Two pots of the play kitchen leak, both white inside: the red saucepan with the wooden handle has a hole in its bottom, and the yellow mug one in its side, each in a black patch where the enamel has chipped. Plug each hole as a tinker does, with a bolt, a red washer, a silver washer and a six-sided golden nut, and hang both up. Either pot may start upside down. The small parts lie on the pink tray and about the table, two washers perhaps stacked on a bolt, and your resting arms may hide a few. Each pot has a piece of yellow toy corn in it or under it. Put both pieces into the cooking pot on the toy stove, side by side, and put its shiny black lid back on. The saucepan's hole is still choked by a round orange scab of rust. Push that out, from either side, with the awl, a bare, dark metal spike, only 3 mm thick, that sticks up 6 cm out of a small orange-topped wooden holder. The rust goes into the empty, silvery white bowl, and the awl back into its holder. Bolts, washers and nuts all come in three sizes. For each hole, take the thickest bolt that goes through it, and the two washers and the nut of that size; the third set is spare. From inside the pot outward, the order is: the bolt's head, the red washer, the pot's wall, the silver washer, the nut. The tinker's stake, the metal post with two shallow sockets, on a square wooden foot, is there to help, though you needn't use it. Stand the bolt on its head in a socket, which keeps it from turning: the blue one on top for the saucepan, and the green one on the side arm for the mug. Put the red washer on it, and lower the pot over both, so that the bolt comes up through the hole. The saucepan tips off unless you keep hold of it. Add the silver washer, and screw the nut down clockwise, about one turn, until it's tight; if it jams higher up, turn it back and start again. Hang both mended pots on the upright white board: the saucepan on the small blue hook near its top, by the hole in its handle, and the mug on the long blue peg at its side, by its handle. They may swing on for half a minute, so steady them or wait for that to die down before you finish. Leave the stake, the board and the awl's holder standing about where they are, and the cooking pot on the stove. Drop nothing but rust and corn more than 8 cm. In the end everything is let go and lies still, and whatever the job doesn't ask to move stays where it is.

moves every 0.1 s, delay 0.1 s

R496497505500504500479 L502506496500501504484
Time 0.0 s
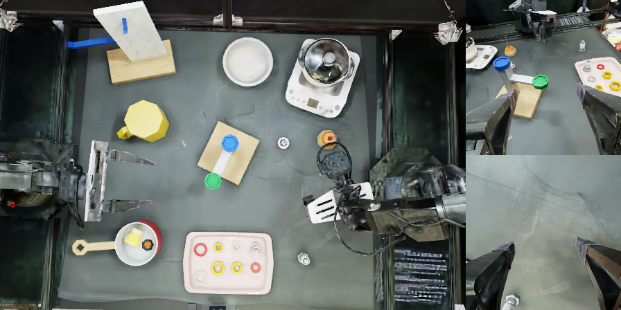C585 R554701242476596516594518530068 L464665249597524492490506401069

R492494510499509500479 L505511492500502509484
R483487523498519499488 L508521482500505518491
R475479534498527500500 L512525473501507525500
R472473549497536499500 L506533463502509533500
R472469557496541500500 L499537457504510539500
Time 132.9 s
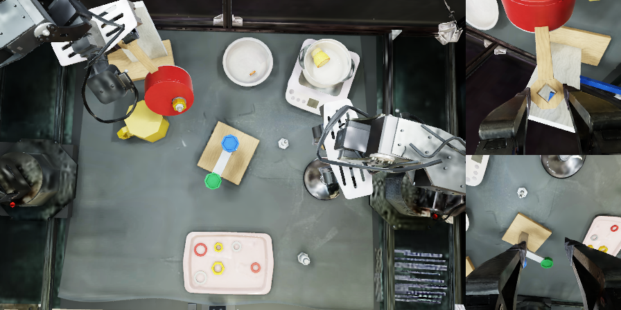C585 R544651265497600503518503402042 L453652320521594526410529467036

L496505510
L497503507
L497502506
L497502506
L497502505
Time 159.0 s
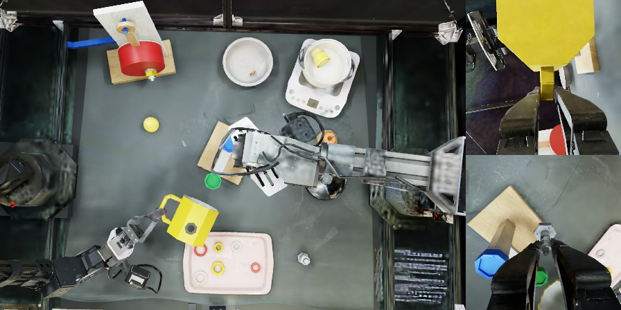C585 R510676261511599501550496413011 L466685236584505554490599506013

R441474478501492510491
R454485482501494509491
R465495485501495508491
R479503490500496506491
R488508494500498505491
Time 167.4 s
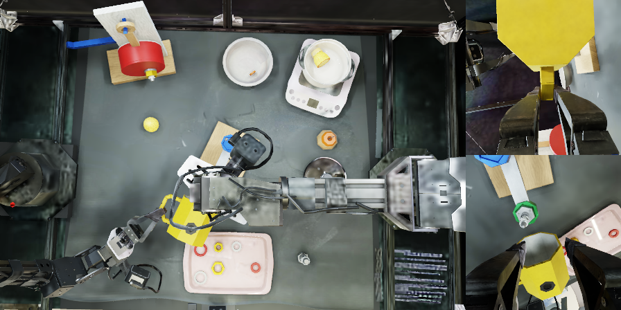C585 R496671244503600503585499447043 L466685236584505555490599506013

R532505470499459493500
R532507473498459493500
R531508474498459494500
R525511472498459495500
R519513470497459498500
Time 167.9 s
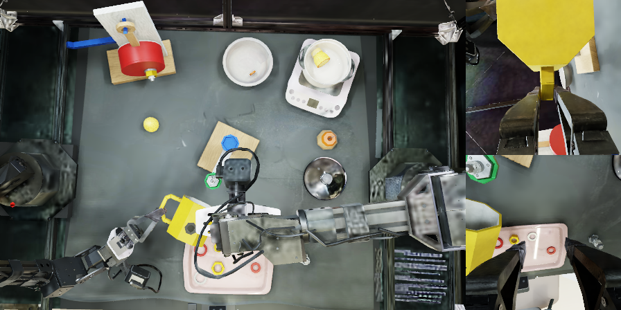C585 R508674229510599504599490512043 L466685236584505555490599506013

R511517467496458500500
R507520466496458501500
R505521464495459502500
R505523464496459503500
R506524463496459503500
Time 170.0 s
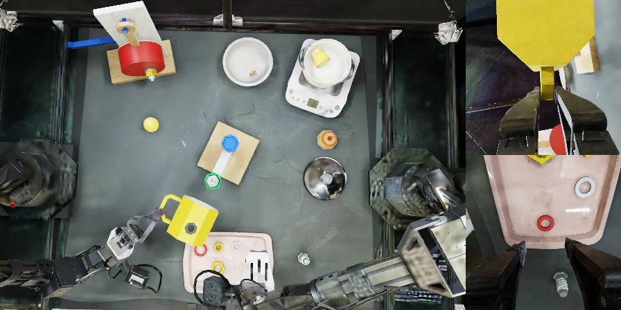C585 R518700193498600497504503600043 L466685236584505555490599506013

R500503501
R500502501
hold
hold
hold
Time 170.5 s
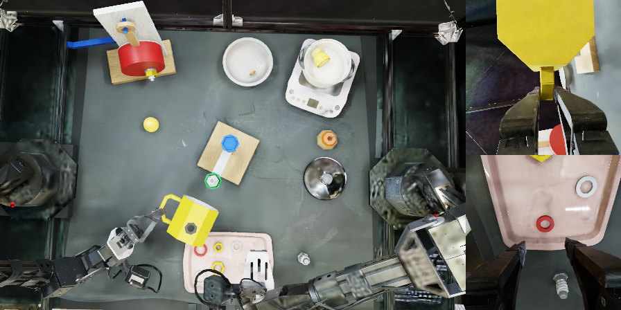C585 R518701193499600497504503600043 L466685236584505555490599506013

hold
R500505501
R501510500
R501518500
R501523501
R501522500
R500518500
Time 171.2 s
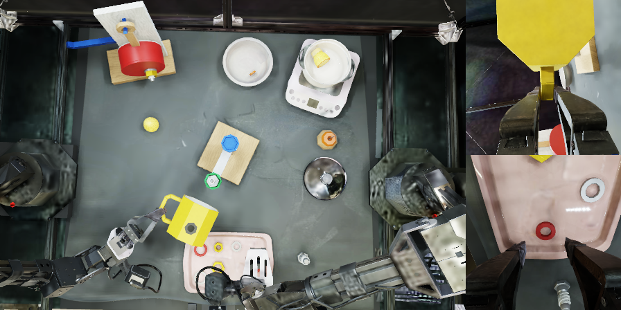C585 R518709193499600497504503600043 L466685236584505555490599506013

R501513500
R500508501
R500504501
hold
hold
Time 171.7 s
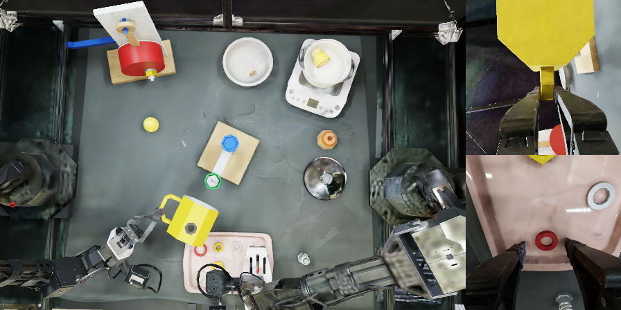C585 R518712193499600497504503600043 L466685236584505555490599506013

hold
hold
R500501501
R500502501
R500503501
R500504501
R500500500
R500500500
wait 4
R501501500500500500460
R501502500500500500460
R501501499500500500472
R501501498499500500479
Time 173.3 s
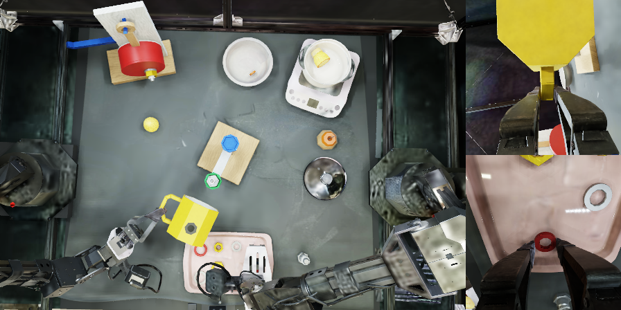C585 R518712194499600498504502600023 L466685236584505555490599506013

R501501498499500500479
R501501498500500500479
R501500498
R501501498
R501497498
R501493498
R500480499
R498467500499502500490
R487450506499507502490
R480440513498511503490
R472438529499518503490
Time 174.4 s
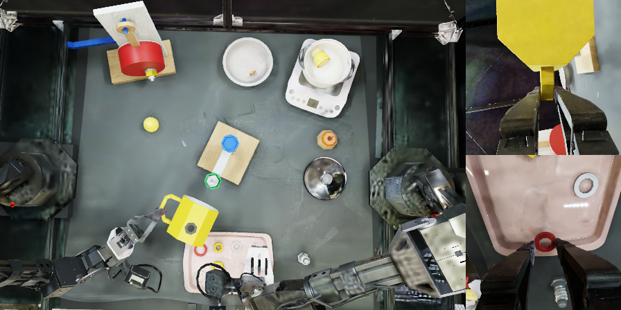C585 R518702196502600499509501600023 L466685236584505555490599506013

R468439541499523503490
R468441550500527503490
R470442554500528503490
R473444554500529503490
R475446554500531504490
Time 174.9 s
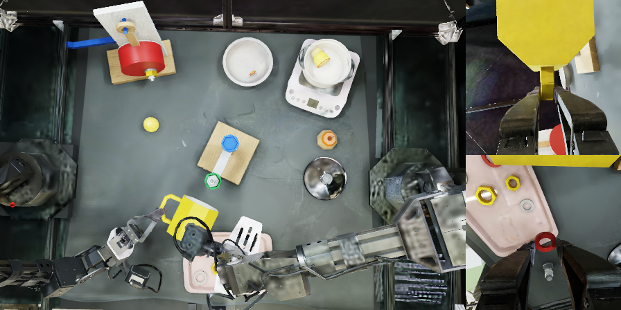C585 R505681218502600500547499588023 L466685236584505555490599506013

R476452552500534504490
R474457550500537504490
R474466547500539503490
R474475545500540502490
R479486537500533502490
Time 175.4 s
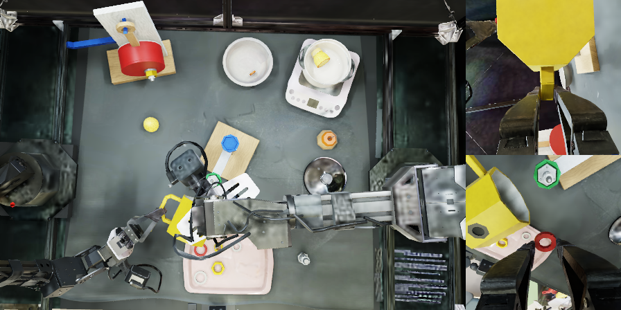C585 R494667241500600501588500547023 L466685236584505555490599506013

R483493532499527502490
R489501520500517503490
R493506511500510502490
R495506505500505502490
R498507502
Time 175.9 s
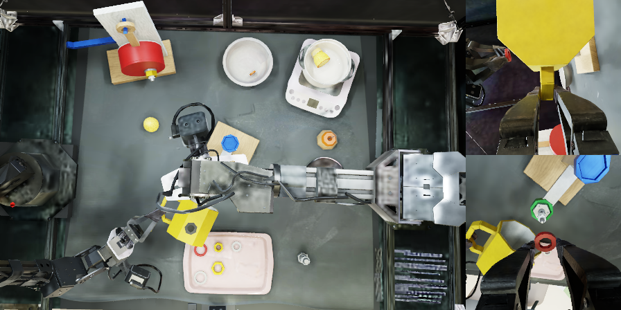C585 R490668250498600501597502523023 L466685236584505555490599506013

R500503501
hold
R500497501
R499497502
R500496501
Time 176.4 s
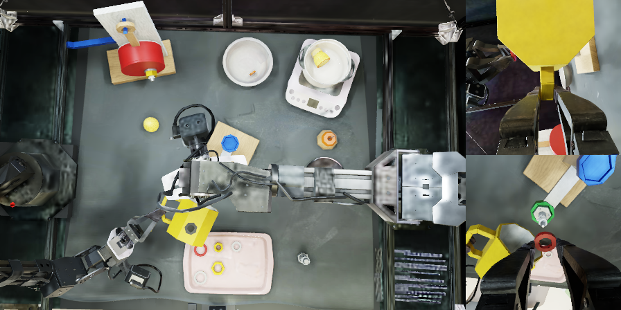C585 R490670250498600501597502523023 L466685236584505555490599506013

R499497501
R500496501
R500497501
R500497500
R499497500
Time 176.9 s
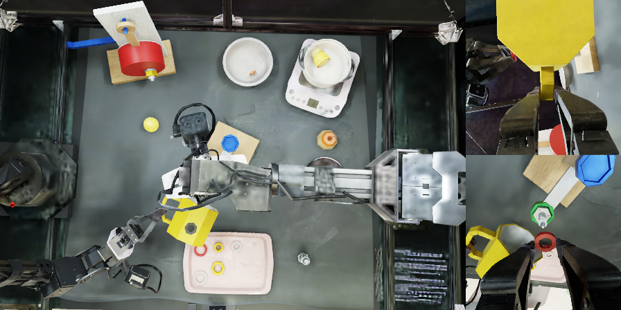C585 R490670250498600501598502522023 L466685236584505555490599506013

R500497500
R499497499
R500497499
R500497500
R500497500
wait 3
R499504500
R499507500
R499515499
R501520500
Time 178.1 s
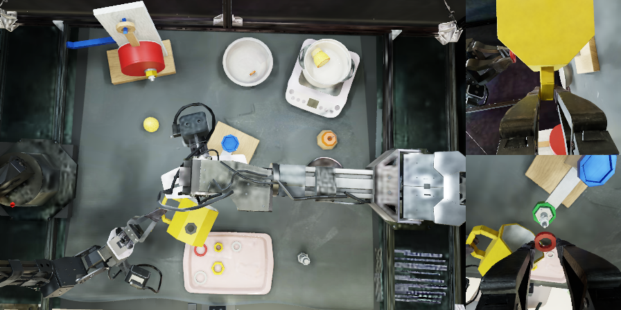C585 R489671250496600501597503522023 L466685236584505555490599506013

R501521500
R501520500
R501516500
R502513499
R503511500
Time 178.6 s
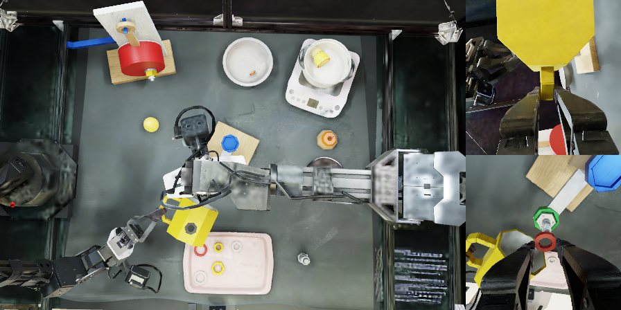C585 R489676250496600501597504522023 L466685236584505555490599506013

R502509501
R502507501
R502507499
R502507499
R502507499
R502506500
R501505500
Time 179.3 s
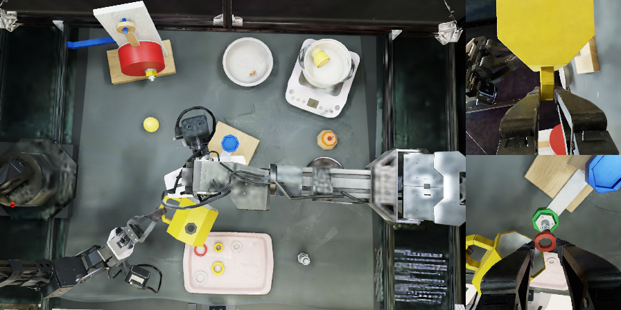C585 R489676250496600501597503522023 L466685236584505555490599506013

R501505500
R500505500
R500502500
hold
hold
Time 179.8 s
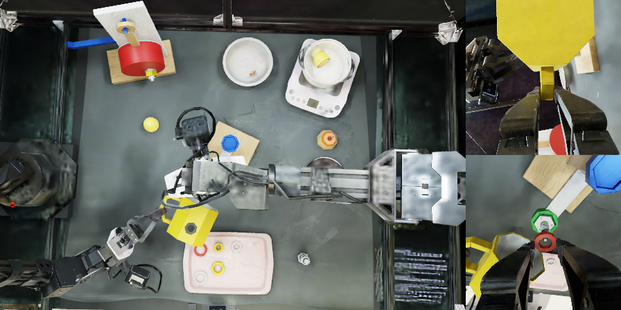C585 R490678250497600501598503522023 L466685236584505555490599506013

hold
R500502500
R500501501
R500503500
R501503501
R500503500
R500504501
R500503501
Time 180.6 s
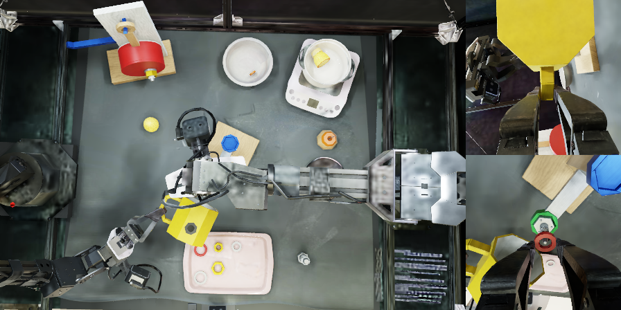C585 R490679250497600501598502522023 L466685236584505555490599506013

R500504501
R500504500
R500504501
R500504500
R500504500
